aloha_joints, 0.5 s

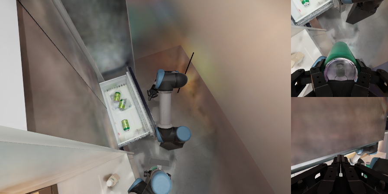R joints -244 -32 84 -52 -63 0, 385 -487 227, 2 100 0, -100 2 1, 1. L joints -280 -133 106 -63 -90 -27, 105 71 656, 0 -1 -100, -95 -31 0, 59. Camera 200 10 1546, 16 -35 -92, -91 -42 0
[-4.881, -2.328, 1.846, -1.099, -1.571, -0.478, 0.69, -4.263, -0.556, 1.463, -0.904, -1.104, 0.001, 0.01]

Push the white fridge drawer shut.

[-5.002, -2.330, 1.848, -1.091, -1.570, -0.575, 0.22, -4.207, -0.541, 1.474, -0.928, -1.047, -0.001, 0.00]
